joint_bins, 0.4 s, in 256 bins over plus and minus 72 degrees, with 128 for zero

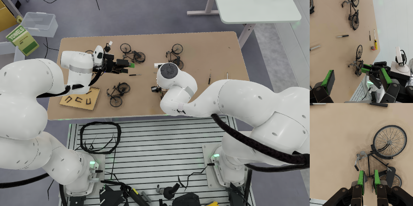R joints -9 -11 57 -144 -2 150 42, 363 -63 69, 26 2 -97, 16 -99 2, 17. L joints -40 -4 25 -140 -85 127 56, 466 104 146, 11 -88 -46, -22 -48 85, 81. Camera -143 4 1028, 41 -2 -91, -5 -100 0

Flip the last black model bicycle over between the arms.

135 120 121 130 137 119 121 52 129 123 114 129 197 151 73 255
